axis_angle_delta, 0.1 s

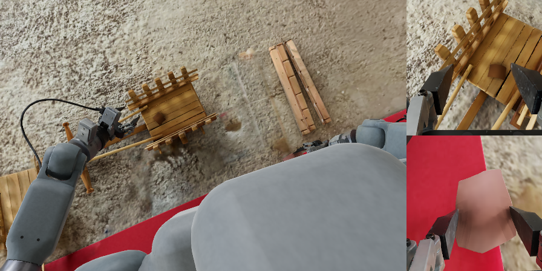R 118 -315 52, 1 55 -84, 100 -2 0, 57. L 434 208 207, 47 -55 -69, -75 -66 1, 62. Camera 108 58 1191, 18 -6 -98, -31 -95 0

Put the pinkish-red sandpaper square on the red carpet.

right position: -1.7 -2.8 0.0; rotation: 0.03 -0.02 -1.00 3.0; gripper: 5.2
left position: -1.4 0.0 -1.4; rotation: 0.11 0.16 -0.98 5.6; gripper: 6.2
